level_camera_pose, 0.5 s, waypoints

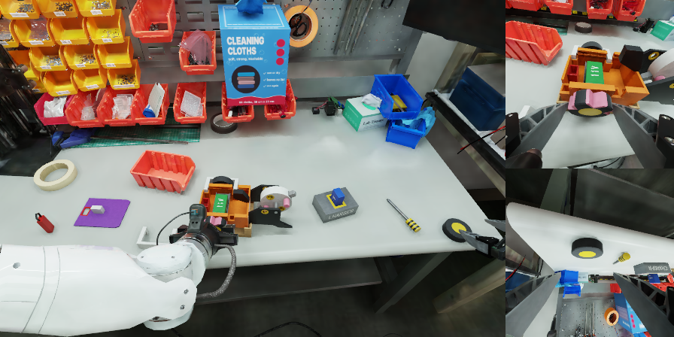R 551 585 364, -27 56 78, -94 0 -33, 83. L -96 601 366, 11 67 74, 99 -10 -6, 63. Camera 658, 0 73 69, 100 0 0
R638646341473556578406500467083 L476650341511567574599490494063

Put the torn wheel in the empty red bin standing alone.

L474648335512567574599490494022
